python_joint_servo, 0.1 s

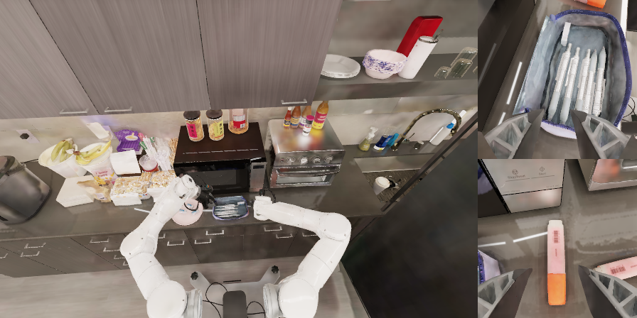R joints 13 -42 -24 -111 143 7 -65, 510 -178 70, 56 -10 -82, -18 -98 0, 46. L joints 16 -49 -20 -75 -25 41 -68, 525 91 84, 11 -53 -84, -97 -23 2, 27. Camera -96 -18 1129, 67 -4 -74, -6 -100 -1
right.servo_j([0.229, -0.728, -0.418, -1.929, 2.499, 0.120, -1.134])
right.gripper.move(0.046)
left.servo_j([0.279, -0.857, -0.353, -1.315, -0.439, 0.716, -1.191])
left.gripper.move(0.027)

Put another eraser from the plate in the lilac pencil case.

left.servo_j([0.287, -0.717, -0.353, -1.351, -0.444, 0.729, -1.233])
left.gripper.move(0.031)
